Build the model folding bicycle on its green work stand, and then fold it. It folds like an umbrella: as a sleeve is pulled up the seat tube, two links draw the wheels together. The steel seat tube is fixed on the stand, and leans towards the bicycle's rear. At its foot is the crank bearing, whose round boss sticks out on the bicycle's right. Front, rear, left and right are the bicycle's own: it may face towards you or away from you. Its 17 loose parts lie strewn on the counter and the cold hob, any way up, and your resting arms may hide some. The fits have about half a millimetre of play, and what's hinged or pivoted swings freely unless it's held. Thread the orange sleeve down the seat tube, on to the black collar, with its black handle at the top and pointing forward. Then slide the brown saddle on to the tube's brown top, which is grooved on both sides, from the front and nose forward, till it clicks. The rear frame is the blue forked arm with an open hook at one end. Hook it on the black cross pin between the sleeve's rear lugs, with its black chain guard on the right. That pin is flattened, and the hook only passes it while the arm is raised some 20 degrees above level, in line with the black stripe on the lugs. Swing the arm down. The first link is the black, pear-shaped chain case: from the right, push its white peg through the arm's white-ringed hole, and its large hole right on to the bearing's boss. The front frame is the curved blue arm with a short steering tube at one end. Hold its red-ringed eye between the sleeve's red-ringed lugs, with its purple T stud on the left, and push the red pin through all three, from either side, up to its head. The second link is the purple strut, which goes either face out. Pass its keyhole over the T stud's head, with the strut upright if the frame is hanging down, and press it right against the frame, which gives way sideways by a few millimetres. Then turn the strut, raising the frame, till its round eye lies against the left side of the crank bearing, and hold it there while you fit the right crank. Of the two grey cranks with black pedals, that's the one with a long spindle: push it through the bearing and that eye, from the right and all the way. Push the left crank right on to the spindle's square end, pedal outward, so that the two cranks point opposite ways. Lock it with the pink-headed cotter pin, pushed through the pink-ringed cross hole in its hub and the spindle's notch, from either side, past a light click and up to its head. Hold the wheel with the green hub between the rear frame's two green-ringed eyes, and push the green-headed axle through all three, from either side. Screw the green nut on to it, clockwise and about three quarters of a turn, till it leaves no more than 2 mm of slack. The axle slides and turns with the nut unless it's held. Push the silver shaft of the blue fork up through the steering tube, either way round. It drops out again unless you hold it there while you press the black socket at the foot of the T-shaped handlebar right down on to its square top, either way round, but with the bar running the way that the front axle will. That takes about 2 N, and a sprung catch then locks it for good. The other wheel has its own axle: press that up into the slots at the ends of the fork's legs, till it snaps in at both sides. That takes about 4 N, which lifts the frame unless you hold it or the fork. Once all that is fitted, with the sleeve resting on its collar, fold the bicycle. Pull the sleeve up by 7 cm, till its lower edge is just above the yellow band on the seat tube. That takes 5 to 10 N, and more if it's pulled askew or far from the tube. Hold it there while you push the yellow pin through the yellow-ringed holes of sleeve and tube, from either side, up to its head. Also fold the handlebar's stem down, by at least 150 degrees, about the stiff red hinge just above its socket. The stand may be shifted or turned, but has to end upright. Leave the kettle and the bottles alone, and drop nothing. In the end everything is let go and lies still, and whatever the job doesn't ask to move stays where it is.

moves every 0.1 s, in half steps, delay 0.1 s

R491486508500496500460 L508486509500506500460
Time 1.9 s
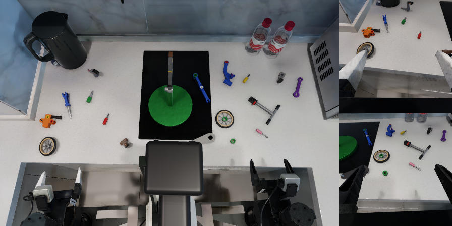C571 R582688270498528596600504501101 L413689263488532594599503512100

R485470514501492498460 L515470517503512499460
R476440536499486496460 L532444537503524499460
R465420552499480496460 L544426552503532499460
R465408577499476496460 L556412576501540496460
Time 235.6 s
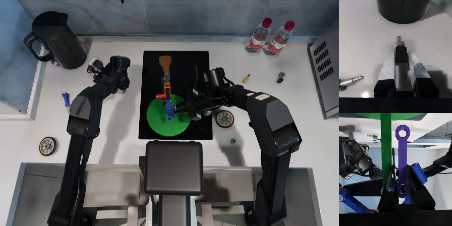C571 R506700319414551493509501400011 L417722373427547550556499583015

R494502494
R496494492
R494494498
R493496502
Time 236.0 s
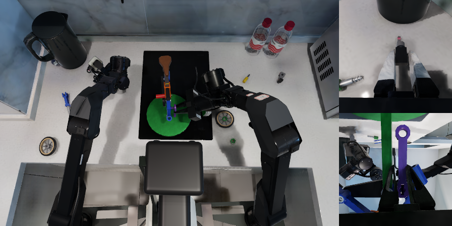C571 R506701319414551493508500400011 L417722373427547550556499583015

R491502501
R492508499
R492506491
R493502487
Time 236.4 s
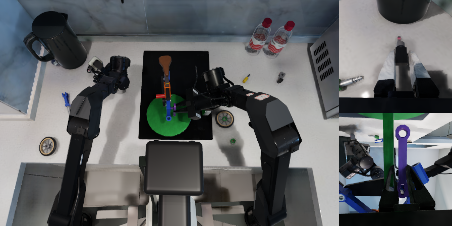C571 R506700320414551494507501400011 L417722373427547550556499583015

R492494487
R490488491
R487492494
R486498498
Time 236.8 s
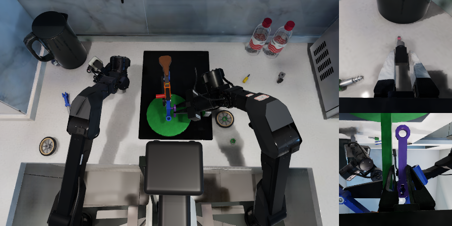C571 R506701319415552494507500400011 L417722373427547550556499583015

R486498498
R487494496
R487496496
R487494496
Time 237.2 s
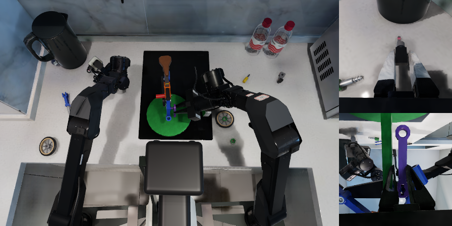C571 R506701319415552494507499400011 L417722373427547550556499583015

R487496496
R487494496
R487494496
R487496496
R498496499
R508498501
R508498501
R504498499
hold
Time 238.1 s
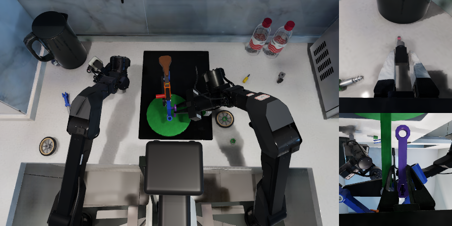C571 R506700319414551493508500400011 L417722373427547550556499583015

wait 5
R496500499
R494498498
R494498500
R494500505
R496500501
R495500496
